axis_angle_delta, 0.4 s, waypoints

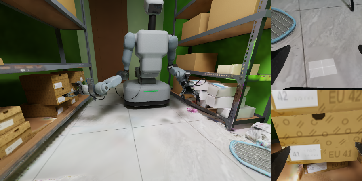R 198 -743 172, -26 -95 -17, -96 27 -1, 101. L 421 197 119, 81 -16 -57, -17 -99 3, 101. Camera 1021 -325 401, -95 15 -27, 16 99 -1

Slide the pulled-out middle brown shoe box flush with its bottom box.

right position: 0.3 0.4 -3.1; rotation: 0.63 0.59 0.50 0.5
